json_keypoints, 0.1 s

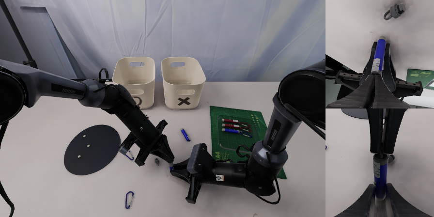R 221 -41 22, 31 81 -49, 93 -37 -1, 12. L 233 -17 80, -35 -63 -69, 92 -38 -13, 2. Camera -9 1 493, 74 -1 -68, -1 -100 0
{"right": {"points": [183.4, -138.9, 81.2, 206.3, -35.4, 22.7, 235.9, -47.1, 22.2]}, "left": {"points": [275.2, 58.7, 163.0, 243.0, -20.7, 78.3, 222.8, -12.4, 81.1]}}

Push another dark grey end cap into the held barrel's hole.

{"right": {"points": [182.1, -138.8, 79.8, 209.1, -38.6, 18.8, 227.8, -45.7, 18.5]}, "left": {"points": [275.8, 55.7, 163.3, 248.8, -23.1, 75.2, 217.0, -10.2, 80.3]}}
